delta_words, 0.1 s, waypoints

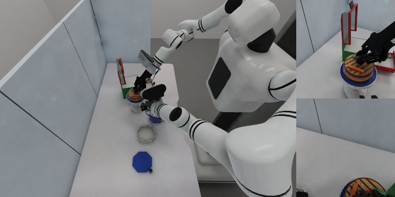R -71 559 527, -59 77 -26, -41 0 91, 18. L -15 555 423, -37 64 67, 87 0 49, 16. Camera 730, 0 77 64, 100 0 0

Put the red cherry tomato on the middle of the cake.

R right 1 down 1 cw 1 close 13 L right 1 away 1 tipaway 0 close 1
